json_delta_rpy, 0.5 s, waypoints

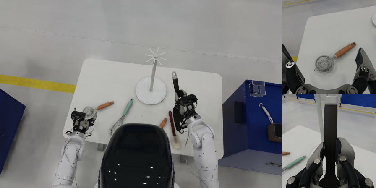R 529 -169 325, 89 44 -5, 44 -90 -1, 21. L 459 324 170, 98 -9 -18, -11 -98 -14, 115. Camera 78 -8 1292, 41 3 -91, 7 -100 0

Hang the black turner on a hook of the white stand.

{"right": {"position": {"x": 16.3, "y": 43.5, "z": 66.5}, "rotation": {"roll": 4.3, "pitch": -12.2, "yaw": 2.7}, "grip": 0.00}}
